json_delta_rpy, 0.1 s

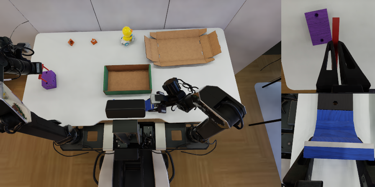R 147 -87 21, -3 76 -65, 100 5 1, 54. L 286 434 164, 35 1 -94, 2 -100 0, 8. Camera -48 -36 820, 31 0 -95, -1 -100 0

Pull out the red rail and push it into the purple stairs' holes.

{"right": {"grip": 0.13}, "left": {"position": {"x": 2.0, "y": 3.7, "z": -4.5}, "rotation": {"roll": 0.1, "pitch": -0.2, "yaw": 1.5}, "grip": 0.00}}
